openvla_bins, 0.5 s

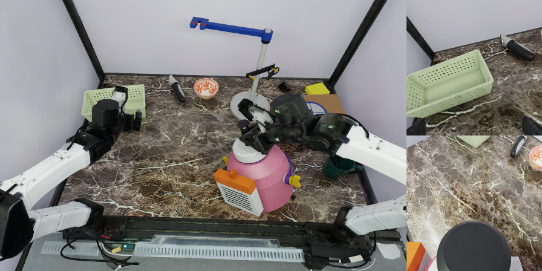R 128 1 738, -62 5 78, 60 -61 52, 26. L -277 -89 859, -1 -50 87, 97 19 13, 91. Camera 863, 0 -56 -83

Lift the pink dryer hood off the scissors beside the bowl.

92 110 140 142 175 170 0 128 128 128 128 128 128 255
